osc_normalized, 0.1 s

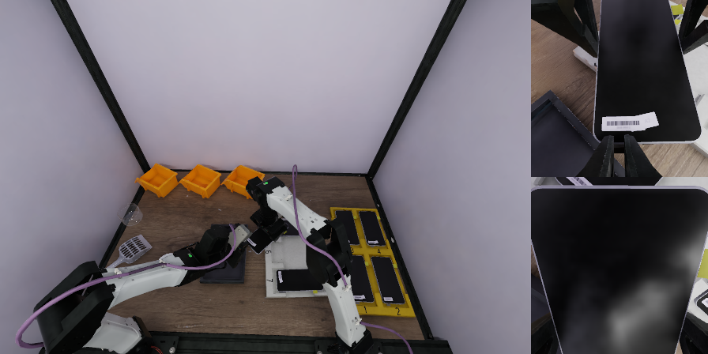R 350 -59 102, 0 -2 -100, -71 -70 1, 76. L 297 22 107, 56 -57 -60, -72 -70 -1, 7. Camera -83 -48 859, 69 0 -73, 2 -100 1

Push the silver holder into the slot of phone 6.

[0.003, 0.000, 0.001, 0.000, 0.000, 0.000, 0.20, 0.005, 0.003, 0.000, 0.000, 0.000, 0.000, 0.94]
